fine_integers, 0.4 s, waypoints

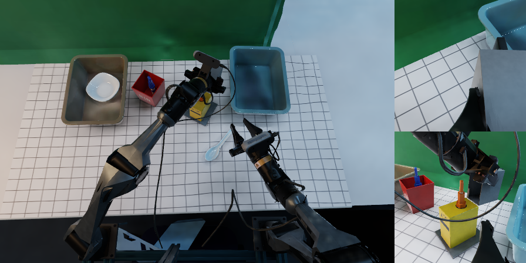R 329 -182 190, 90 41 -13, 41 -91 0, 39. L 525 -103 167, 66 -37 -65, -50 -87 -1, 55. Camera 73 -32 878, 33 -2 -94, -3 -100 1
32902,-18169,18993,-21254,-4638,-18608,3877,52510,-10275,16656,25845,-6880,11983,5548

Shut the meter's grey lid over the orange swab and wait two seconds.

32904,-18172,18993,-21255,-4640,-18610,3978,51137,-9430,17059,25115,-6707,13045,4681
